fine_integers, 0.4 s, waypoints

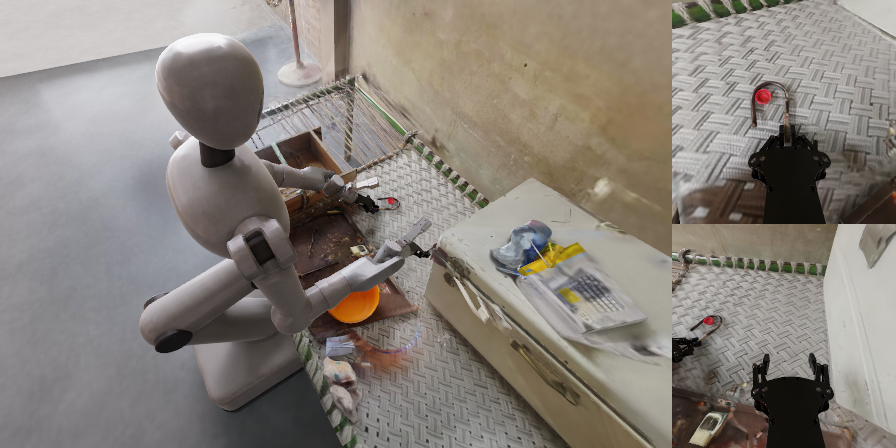R 563 -230 150, 80 12 -58, 14 -99 0, 69. L 607 85 27, 69 -40 -61, -50 -86 0, 11. Camera -70 -630 1181, 32 51 -80, 85 -53 1
56275,-22956,15039,-27330,-1940,-13985,6940,60705,8452,2704,25374,-6837,12543,1063

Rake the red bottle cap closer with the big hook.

56275,-22956,15039,-27330,-1940,-13985,6940,58166,4223,2616,23987,-9216,11883,0
